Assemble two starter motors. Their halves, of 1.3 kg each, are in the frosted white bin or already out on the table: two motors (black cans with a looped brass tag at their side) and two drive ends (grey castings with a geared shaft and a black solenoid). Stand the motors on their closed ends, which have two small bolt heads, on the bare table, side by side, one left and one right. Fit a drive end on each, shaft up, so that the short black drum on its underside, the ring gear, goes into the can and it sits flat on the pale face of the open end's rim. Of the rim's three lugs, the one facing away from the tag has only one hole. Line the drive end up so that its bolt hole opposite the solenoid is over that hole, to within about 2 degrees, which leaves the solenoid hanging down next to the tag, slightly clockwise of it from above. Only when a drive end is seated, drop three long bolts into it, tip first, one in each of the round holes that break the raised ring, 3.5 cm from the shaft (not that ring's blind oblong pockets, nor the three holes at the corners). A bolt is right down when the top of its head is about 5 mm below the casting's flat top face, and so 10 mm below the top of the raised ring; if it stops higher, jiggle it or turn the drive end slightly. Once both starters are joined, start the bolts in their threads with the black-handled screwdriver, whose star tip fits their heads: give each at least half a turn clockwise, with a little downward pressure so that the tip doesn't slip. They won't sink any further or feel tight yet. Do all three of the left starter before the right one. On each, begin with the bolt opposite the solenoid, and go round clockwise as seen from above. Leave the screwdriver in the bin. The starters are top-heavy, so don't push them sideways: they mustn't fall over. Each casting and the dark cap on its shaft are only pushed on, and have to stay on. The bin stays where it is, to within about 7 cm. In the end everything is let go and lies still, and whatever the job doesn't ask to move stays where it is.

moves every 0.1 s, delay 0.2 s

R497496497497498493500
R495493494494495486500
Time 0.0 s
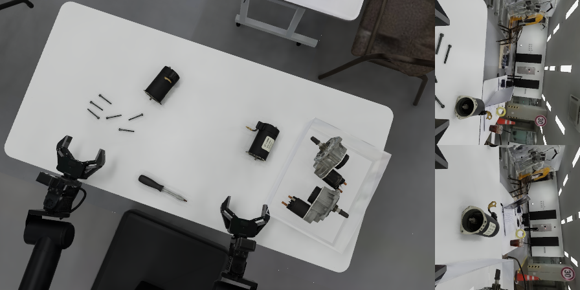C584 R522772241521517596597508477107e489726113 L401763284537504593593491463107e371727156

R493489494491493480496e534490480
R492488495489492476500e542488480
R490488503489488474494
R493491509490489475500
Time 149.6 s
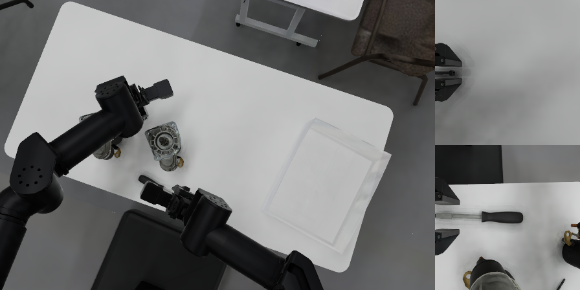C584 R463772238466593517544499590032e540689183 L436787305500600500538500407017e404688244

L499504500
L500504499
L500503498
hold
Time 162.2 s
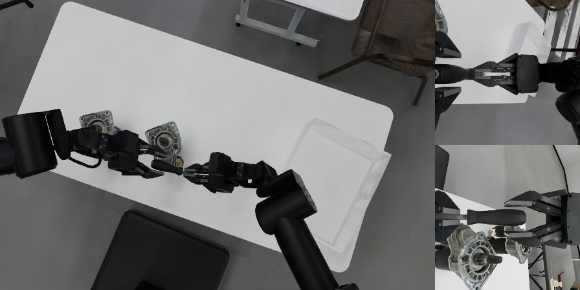C584 R477735254414550505516517597008e551682173 L464723258575562477484483403040e346675241

L502503498
L500501501500500500461
L500501500500500500461
L500501499500500500474
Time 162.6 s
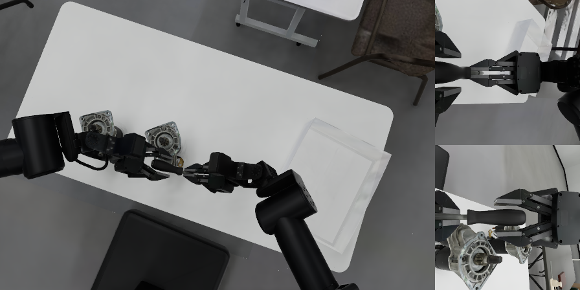C584 R477735254414550505516517597008e551682173 L467725257575562477484483403034e348676242

L500501500500500500478
L500501500500500500478
L500501499500500500478
L499500499
L499500500
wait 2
R500500500500500500528
R500500500500500500528
R501501500500500500522
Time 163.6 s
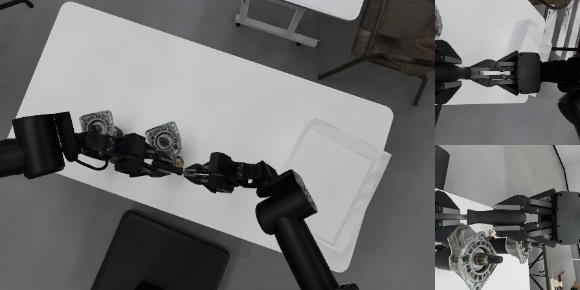C584 R478735254414550505516517597010e551682173 L467725257575562477484483403024e348676242

R501501500500500500506
hold
hold
hold
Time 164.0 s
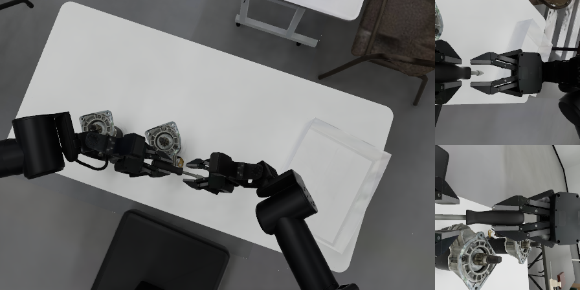C584 R477734254414550505516517597034e551682173 L466726257575562477484483403024e348676242

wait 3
R506497500
R513493499
R523487500
R529482500
R533480501 L499488508502499506490
R535479501 L497476517503497512490
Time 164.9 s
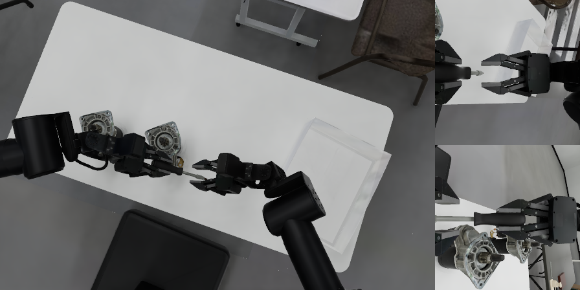C584 R484731253414550504515517597034e553680171 L466726257575562477484483403024e348676242

R533480500 L501465523505497514490
R531481500 L500466523505496515490
R526484500 L502468520506496515490
R522486501 L501470519506497516490
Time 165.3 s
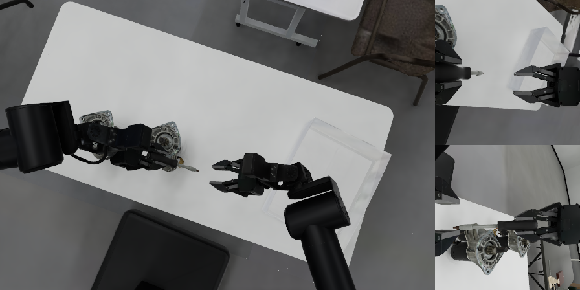C584 R497724253414550504515517597034e556676167 L464718263562576481492483402024e355669247

R511492501 L501471518505497516490
R504496501 L501472517504497516490
L500474516504497516490
L500475518505496517490e539450499
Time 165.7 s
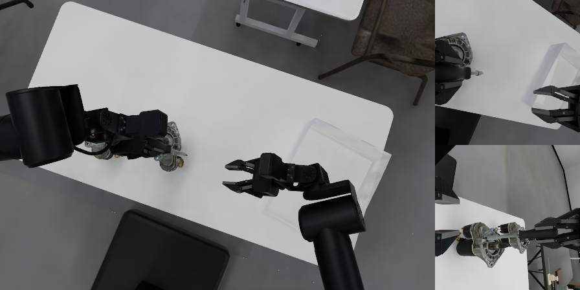C584 R503720253414550505516517597034e557674166 L462708271542590490501488401024e370656252

L499475519505496517490e540445493
L496473524506496518490
L495487525506496518490
L495502523506496518490
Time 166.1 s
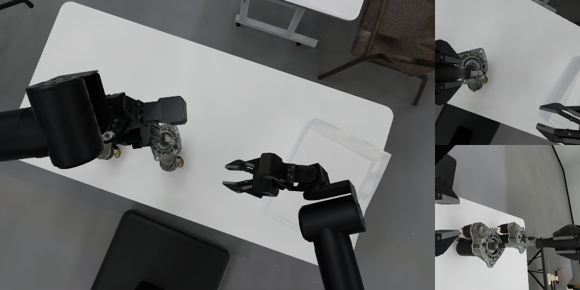C584 R503720253414550505516517597034e557674166 L462698277520598495508493401023e386639252

L496521515504497513490
L498532508503499508490e520504497
L498533502500499504490e510506500
L498525503
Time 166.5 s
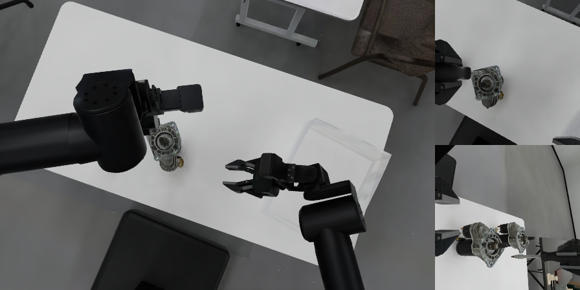C584 R503719253414550505516517597034e557674166 L460701284500600502513502401023e400631248

L499513502
L500506499
hold
hold
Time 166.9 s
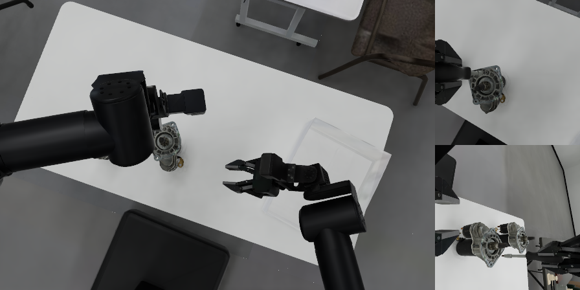C584 R503719253414550505516517597034e557674166 L460709285497600501514502401023e402634249

L502506501
L504512501
L503517500
L502515499e503501499
L501511499e503496498
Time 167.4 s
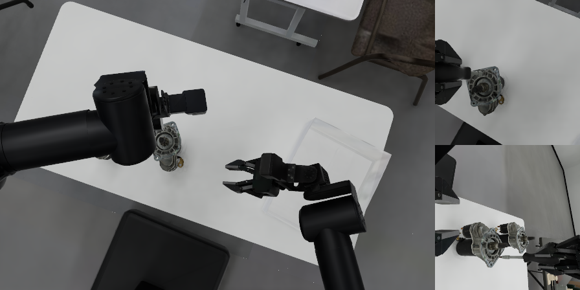C584 R503719253414550505516517597034e557674166 L460712285497600502514502401023e403635249

L498504502
L499503502
L501504501
L501505500
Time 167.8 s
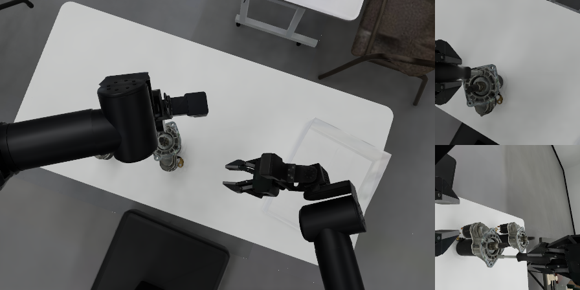C584 R503719253414550505516517597034e557674166 L461716285497600501514502401023e404635249

L500504499
L499503498e501493498
L498502498500505501490e498489497
L496501499501510501490
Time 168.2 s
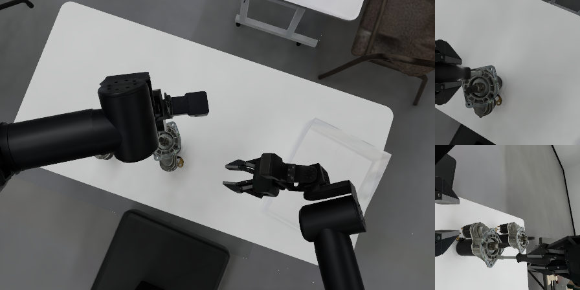C584 R503719253414550505516517597034e557674166 L461716285498600502514502401023e403635249

L496501499501515501490
L496501501500518501490
L496501501500520501490
L497501500501520501490
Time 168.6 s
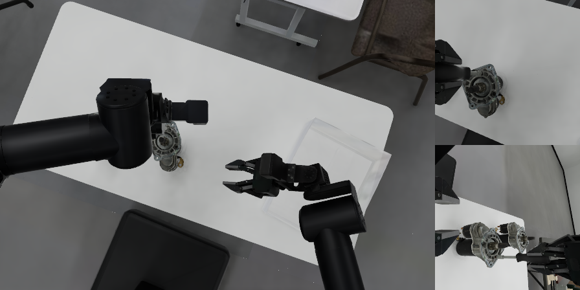C584 R503719253414550505516517597034e557674166 L461716285498600503496503400023e401631248

L497500500501519501490
L497500499501519501490
L496500499500520501490
L495502498500520501490e483502503
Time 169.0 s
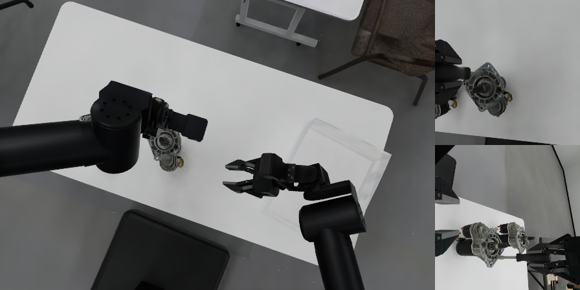C584 R503719253414550505516517597034e557674166 L461716285499600504467504406023e397628248

L494503500501519500490e482504504
L496505498499519499490
L496505500500520500490
L496504501500520501490
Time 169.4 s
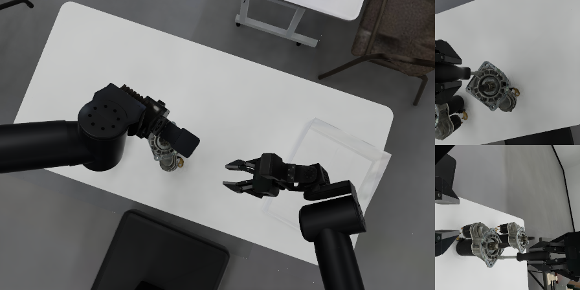C584 R503719253414550505516517597034e557674166 L461716285501600505441505420023e391627248

L496503500500519501490
L496502500500519500490
L496502500500519500490
L496502501500519501490
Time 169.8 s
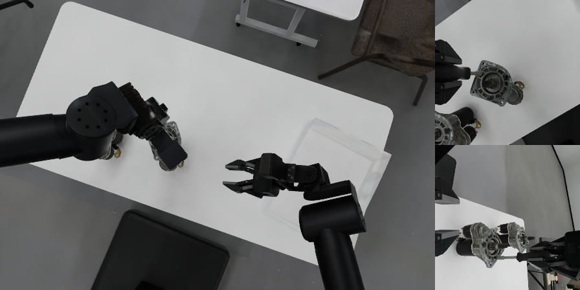C584 R503719253414550505516517597034e557674166 L460716285502600506419505441023e387628249

L497502501500510501490
L498503501e496506502
L499504501e497505502
L499504500
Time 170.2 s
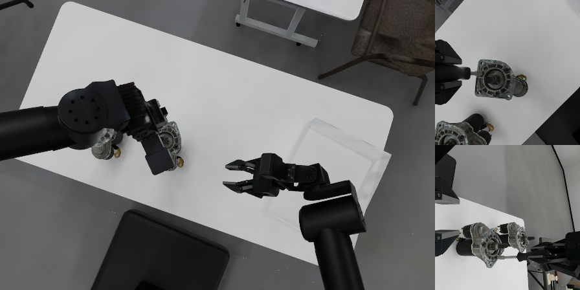C584 R503719253414550505516517597034e557674166 L459716285503600506409505459023e385629249

L500500500
hold
hold
hold
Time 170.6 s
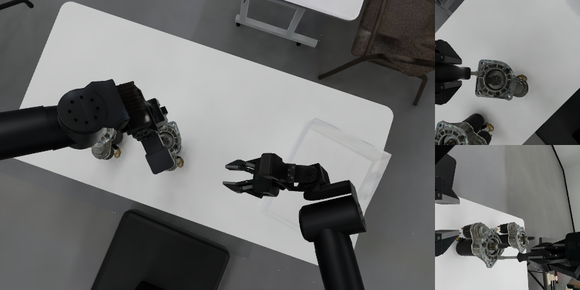C584 R503719253414550505516517597034e557674166 L459716285503600505409505458023e384629249

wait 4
L500500499
L499500498499500499490
L499500497499496499490
L499500497499491500490
L499500498499486500490
L499501499500482500490
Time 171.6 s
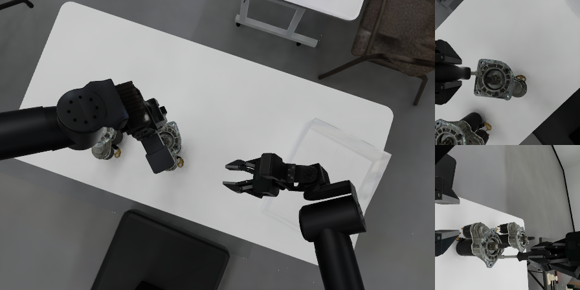C584 R503719253414550505516517597034e557674166 L459716285503600504411505454023e384629249

L500502500500481500490
L501501500500481501490
L503500500500481501490
L504500500499481500490
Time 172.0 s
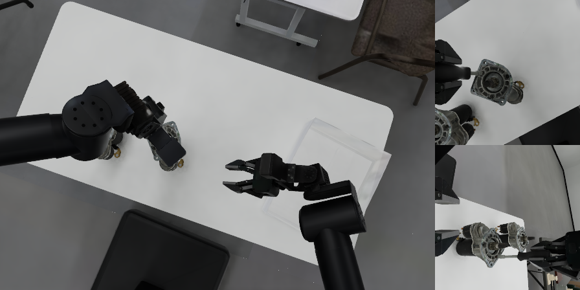C584 R503719253414550505516517597034e557674166 L459716285502600505427505432023e386629249

L504500500499481500490e510508502
L504500499500481500490
L504502497500481500490
L502502498500481500490
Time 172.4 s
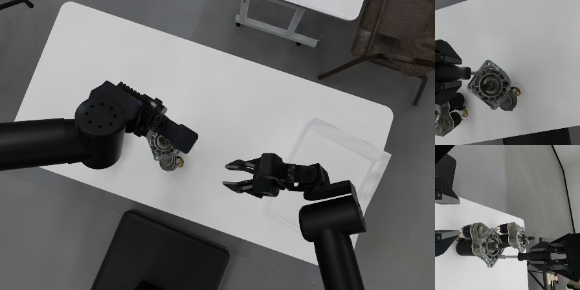C584 R503719253414550505516517597034e557674166 L459716285500600504450503413023e391630249

L501502499500480500490
L501502499499480500490
L502502499499481499490
L502502500499481499490
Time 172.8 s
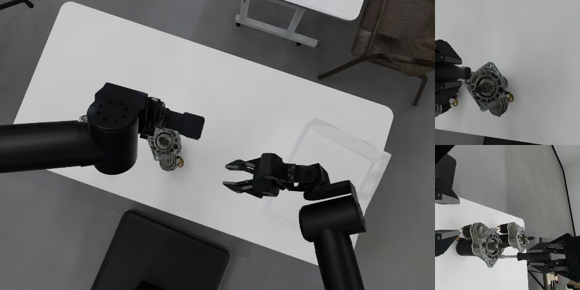C584 R503719253414550505516517597034e557674166 L460716285498600504478503403023e395633250

L502502500499480500490
L503500500500480500490
L504500499500489499490
L503501499
